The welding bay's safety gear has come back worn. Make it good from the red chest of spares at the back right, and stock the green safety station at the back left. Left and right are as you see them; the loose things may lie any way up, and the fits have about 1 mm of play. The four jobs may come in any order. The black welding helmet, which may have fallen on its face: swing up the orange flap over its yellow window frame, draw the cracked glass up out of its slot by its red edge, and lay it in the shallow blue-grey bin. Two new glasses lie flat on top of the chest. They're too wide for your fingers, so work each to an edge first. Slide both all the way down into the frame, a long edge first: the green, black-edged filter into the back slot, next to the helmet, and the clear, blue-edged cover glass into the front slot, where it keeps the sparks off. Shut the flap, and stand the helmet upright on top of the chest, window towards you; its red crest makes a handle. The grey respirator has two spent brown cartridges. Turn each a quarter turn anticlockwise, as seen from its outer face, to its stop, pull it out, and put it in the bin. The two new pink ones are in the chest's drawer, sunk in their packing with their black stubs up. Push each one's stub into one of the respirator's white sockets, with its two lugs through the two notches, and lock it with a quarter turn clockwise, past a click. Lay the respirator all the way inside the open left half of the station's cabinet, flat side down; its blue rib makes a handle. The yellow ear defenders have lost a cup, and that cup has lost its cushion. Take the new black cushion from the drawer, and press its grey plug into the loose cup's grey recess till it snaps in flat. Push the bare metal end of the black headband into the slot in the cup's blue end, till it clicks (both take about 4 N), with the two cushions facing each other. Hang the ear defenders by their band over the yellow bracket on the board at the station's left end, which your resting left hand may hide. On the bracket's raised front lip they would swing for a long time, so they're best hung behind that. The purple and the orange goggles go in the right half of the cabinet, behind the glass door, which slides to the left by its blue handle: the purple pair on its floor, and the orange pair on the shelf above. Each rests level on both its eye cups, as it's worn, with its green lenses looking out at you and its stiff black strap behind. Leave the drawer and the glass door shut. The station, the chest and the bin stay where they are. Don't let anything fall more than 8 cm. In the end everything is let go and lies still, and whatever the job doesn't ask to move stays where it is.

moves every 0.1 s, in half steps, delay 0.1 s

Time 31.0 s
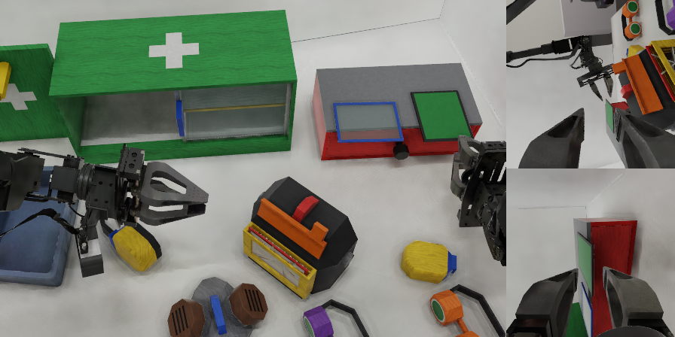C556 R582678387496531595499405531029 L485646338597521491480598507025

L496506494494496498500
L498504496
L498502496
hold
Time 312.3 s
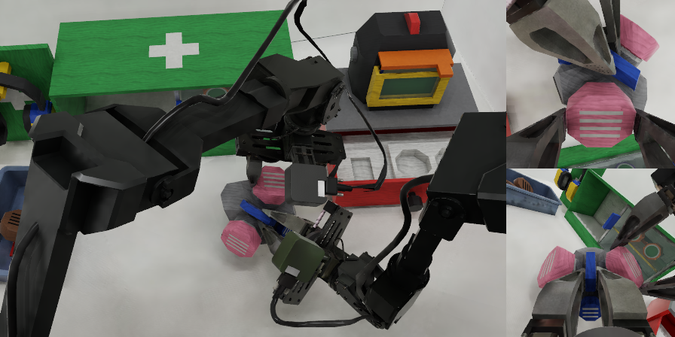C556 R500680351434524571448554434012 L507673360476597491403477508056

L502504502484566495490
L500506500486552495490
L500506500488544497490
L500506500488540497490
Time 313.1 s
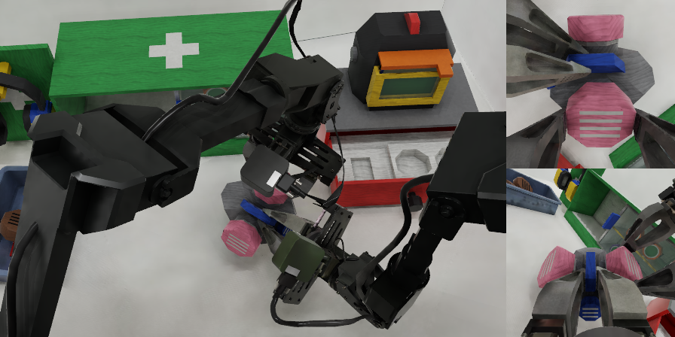C556 R500680351434524571448555434012 L507673360477597492417485554056

L498504500
L498504500
L498506500
L500506500
L498504500
L498506500500498502490
L498506500500494502490
L498506500500494502515
L498506500500496502515
L500506502500498500513
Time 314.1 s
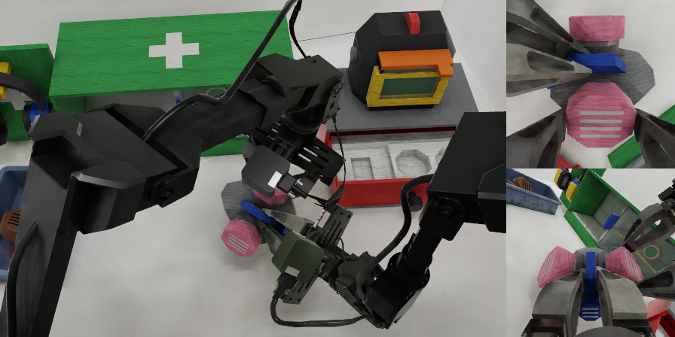C556 R500678351434522572449556435012 L507674360477597491416485553067

R502510498
R504512498
R504512498
R504510498
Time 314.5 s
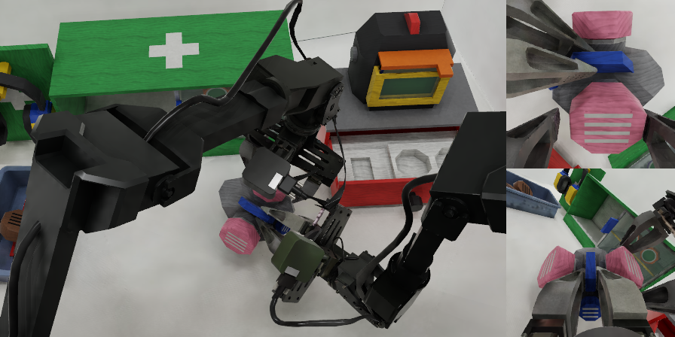C556 R500678351434522571449556435012 L507674360477597491416485553069

R504508498
R502508500
R502506500 L506466500
R502506500 L514432503
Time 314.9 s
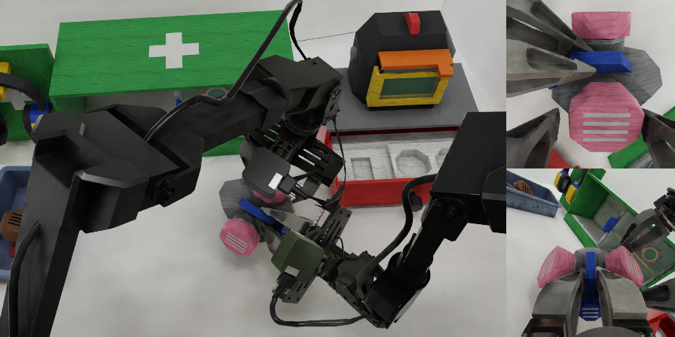C556 R500679351434523571449555434012 L507673359476597490416484553069

R502504500 L508426503504466494500
L500432500511434489500
L488446497513414487496
L478458494509408489500
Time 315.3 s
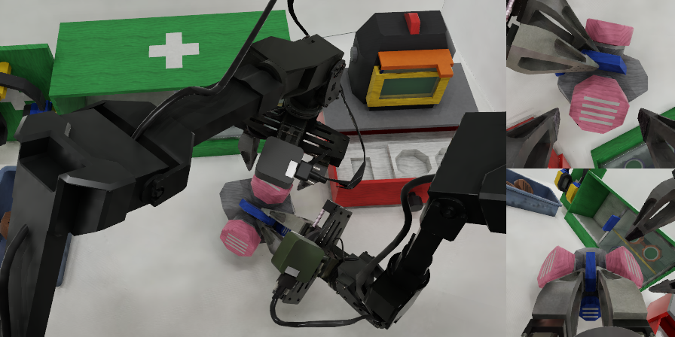C556 R500679351434523571449555434012 L507664359482597487403485521068

L475468490505406490494
L477470486505406490500
L477470486503406490500
L477470486501406490500
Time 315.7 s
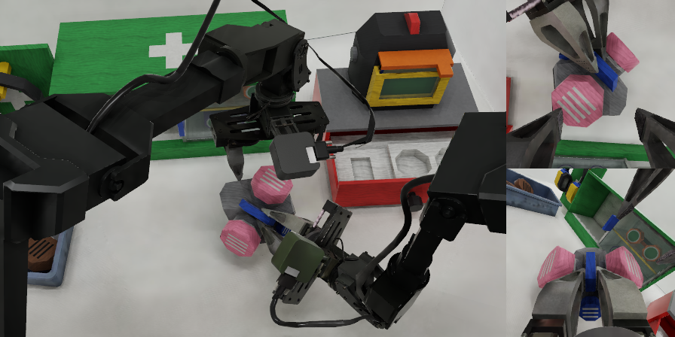C556 R500679351434524571449555434012 L502661357495598482409488461063

L479470486499406490495
L479472486497404492495
L481474488493406491494
L481476488491406493500
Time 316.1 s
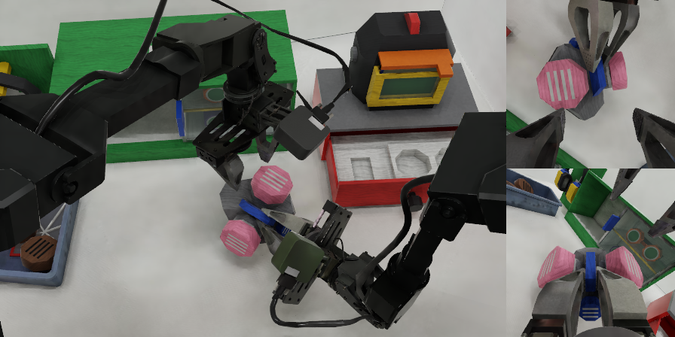C556 R500679351434524571449555434012 L497657355509598480448488416058

L483476489491406493495
L483478489489406493500
L485480491485406493500
L483482493482406495500
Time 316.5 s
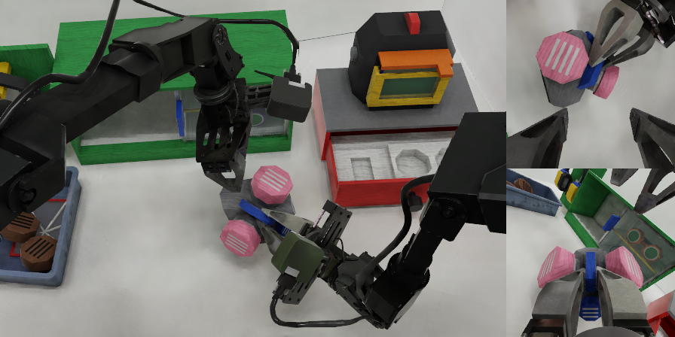C556 R500679351434524571449555434012 L493655353522596481505479402053

L482484495480406494495
L486486495480408494495
L486486495478410494494
L486488497476410494500
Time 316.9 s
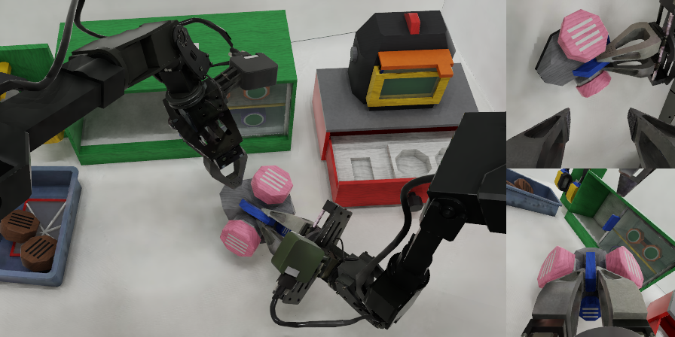C556 R500679351434524571449555434012 L489653352533593484558466426048

L486490499473410492500
L486490499473410492500
L486490501471410492495
L488492499468410494495
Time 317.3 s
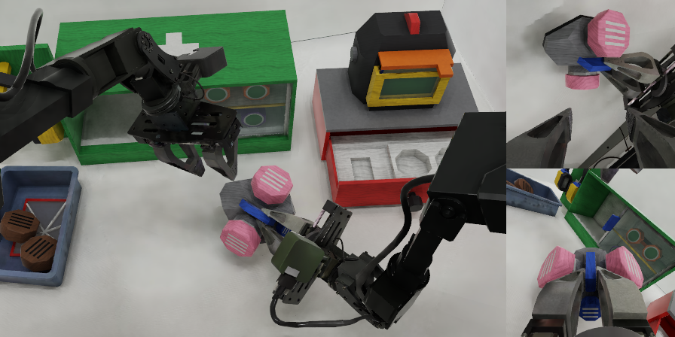C556 R500679351434524571449555434012 L486652351544589488586455477045

R488486501491488515490 L488494501467412491494
R476474504480476528490 L488496501465414491500
R461454511473462542490 L486496503463414491500
R451434514470450550490 L486496503463414491500
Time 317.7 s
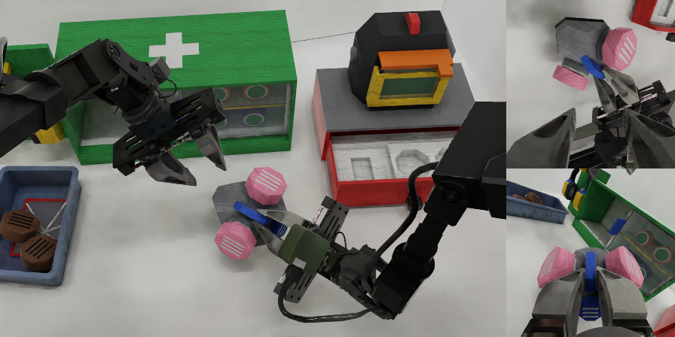C556 R496677350423522560451539422012 L484652350552585494580454538040

R445426512476440544490 L486496503461414489495
R447428510483434537490 L486498503459414487495
R456438505494440526490 L484498503459416487495
R468450503501450516490 L484498503459418487500
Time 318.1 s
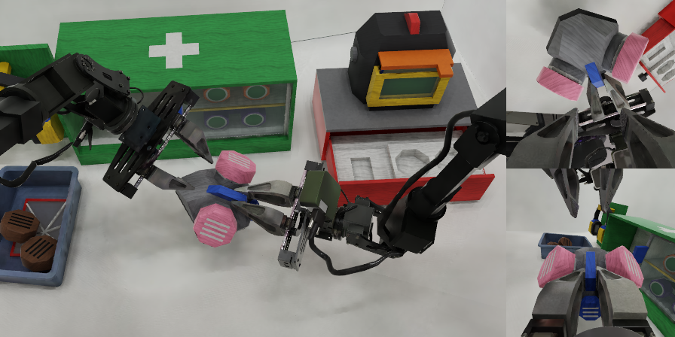C556 R488666351404508526476517405012 L481651350558581502544467584035

R482470499505470508490 L488498503465434487500
R492486499504488502490 L490500503473448490500
R494494498 L494502502484470495500
R496492502 L498500502496488498500
